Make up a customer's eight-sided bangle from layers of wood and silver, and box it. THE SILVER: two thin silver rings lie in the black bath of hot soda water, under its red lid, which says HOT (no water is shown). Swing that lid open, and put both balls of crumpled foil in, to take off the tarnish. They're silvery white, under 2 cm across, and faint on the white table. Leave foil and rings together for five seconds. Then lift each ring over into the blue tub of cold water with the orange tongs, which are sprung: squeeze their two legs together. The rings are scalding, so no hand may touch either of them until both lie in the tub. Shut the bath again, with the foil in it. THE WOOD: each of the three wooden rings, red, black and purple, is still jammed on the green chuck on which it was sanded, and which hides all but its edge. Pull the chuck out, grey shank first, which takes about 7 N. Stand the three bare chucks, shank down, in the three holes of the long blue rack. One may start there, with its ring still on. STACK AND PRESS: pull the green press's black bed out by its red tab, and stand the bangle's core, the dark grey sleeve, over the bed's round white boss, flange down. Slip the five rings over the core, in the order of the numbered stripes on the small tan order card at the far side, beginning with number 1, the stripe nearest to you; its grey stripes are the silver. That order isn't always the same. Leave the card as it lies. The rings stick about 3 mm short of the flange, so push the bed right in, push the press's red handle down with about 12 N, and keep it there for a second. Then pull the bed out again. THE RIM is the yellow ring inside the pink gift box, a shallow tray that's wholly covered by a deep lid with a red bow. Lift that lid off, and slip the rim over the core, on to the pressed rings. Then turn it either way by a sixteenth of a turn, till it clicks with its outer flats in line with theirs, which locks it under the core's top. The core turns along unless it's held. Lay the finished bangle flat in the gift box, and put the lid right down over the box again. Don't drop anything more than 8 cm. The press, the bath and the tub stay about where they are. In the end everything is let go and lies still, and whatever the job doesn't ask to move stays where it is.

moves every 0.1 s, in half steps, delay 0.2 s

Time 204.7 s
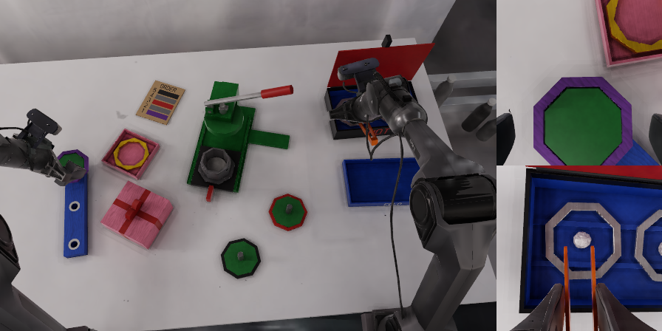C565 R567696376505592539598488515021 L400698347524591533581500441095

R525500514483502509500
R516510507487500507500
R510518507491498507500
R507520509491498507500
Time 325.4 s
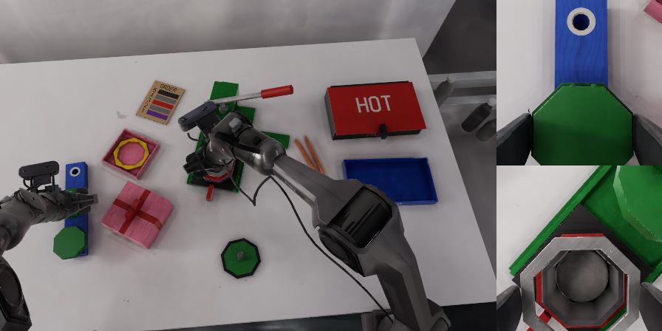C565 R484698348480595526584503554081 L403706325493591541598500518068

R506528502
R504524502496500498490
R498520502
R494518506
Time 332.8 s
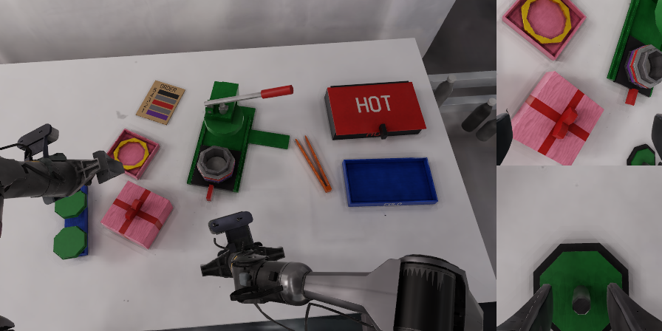C565 R497707296490593536597502523037 L431670324533585540589458516099

R502512500
R502510500500500496469
R502510500500500496469
R502508500500500496484
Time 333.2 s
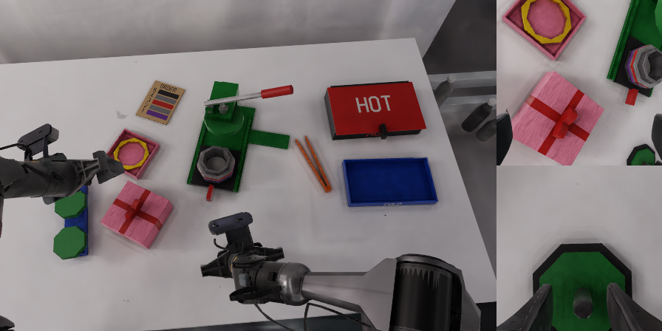C565 R497709296489593536597502523030 L431670324533585540589458516099

R502506500498500498495
R502504500498500498495
R502504500500500498495
R502504498
R502504500
R502504500
R502504500
R504474502496504500490
R508444503494508502490
R506422504494508506490
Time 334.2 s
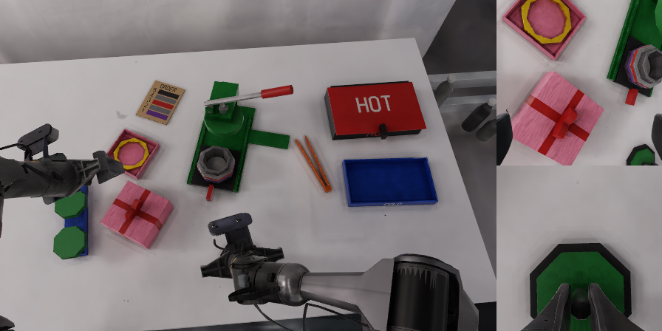C565 R497709296490593536597501524012 L431670324533585540589458516099

R511412511487518515490
R515416515480526521490
R519426515474532524490
R519432513474532526490
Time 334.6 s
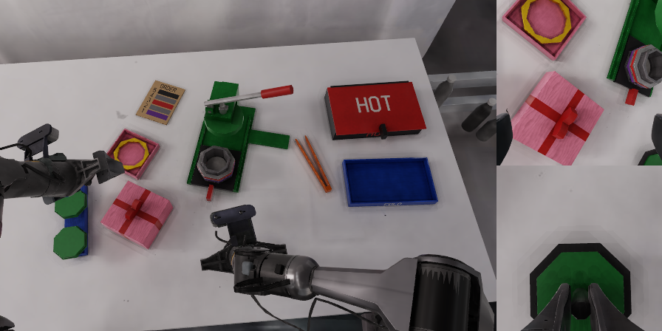C565 R499701297490594531598504517012 L431670324533585540589458516099

R517434513474530530490
R517434513476530532490
R515432515475530534490
R515432515477528534490
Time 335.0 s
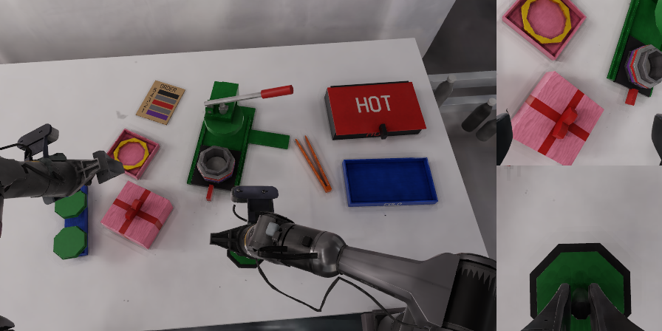C565 R503693299484597519598517497012 L431670324533585540589458516099

R515432515479526535490 L528488498501496486500
R513432513481526537490 L556478496502490474500
R507444509488518527490 L554480496502490474500
R507446509488516529490 L561476495498488470500
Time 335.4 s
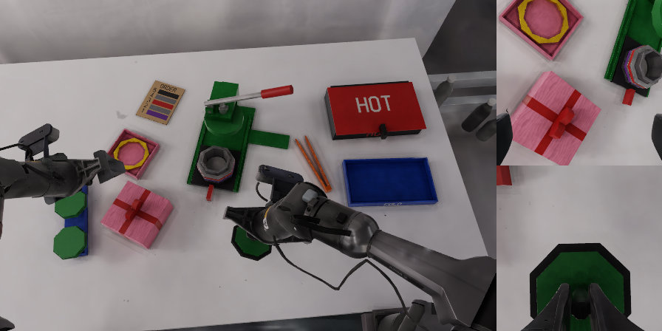C565 R506685302471595509592530477012 L433669324536584541588455516099

R511444509488518531490 L569474495499488466500
R510450507492516527490 L556478496498490472500
R512450505492516529490 L561476495496490468500
R516448507489520533490 L569474493495490464500
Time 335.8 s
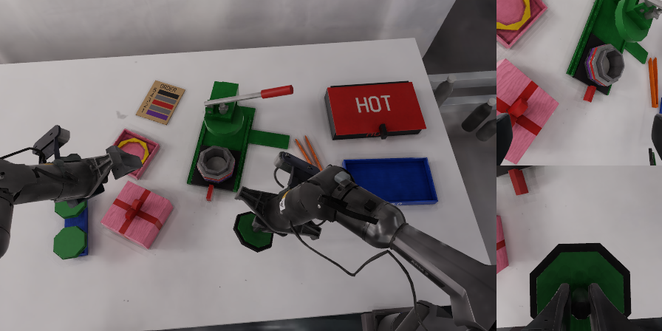C565 R508679304459591506584540464012 L444665323547577543578441521099

R512454505492516527490 L554480496494492471500
R512450505494516530490 L558476496492494469500
R514446507493518534490 L567472495489494465500
R512454505496514528490 L550480496492496471500
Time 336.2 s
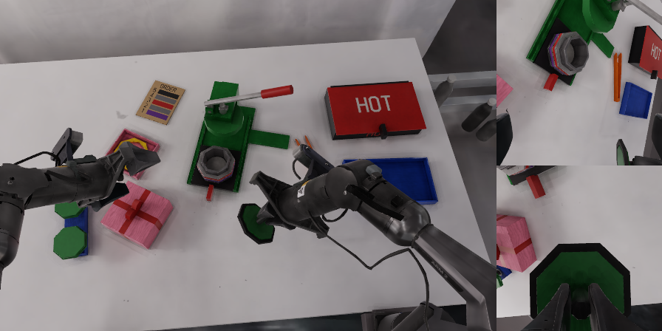C565 R510673306447585505573549452012 L454661322558569543565429526099

R512450505496514532490 L556476496488494469500
R516444507495518536490 L565474495487496465500
R512452505498514530490 L550480496488496473500
R510448505502514532490 L552480498486498471500
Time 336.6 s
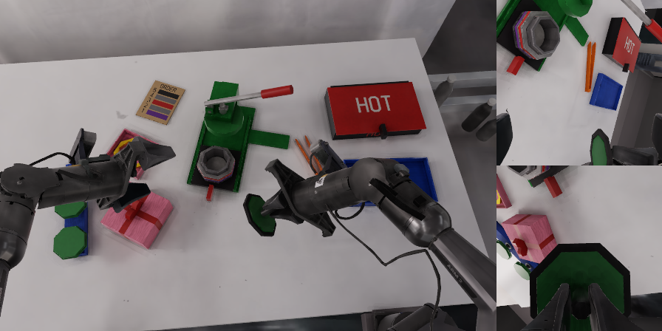C565 R512668308436577507560556443012 L464657322568561541552420531099

R514444507501518536490 L562478499482498469500
R517436511503522542490 L575474496477500462500
R517430511505522546490 L578474498471500460500
R517430511507522547490 L576474500469500462500
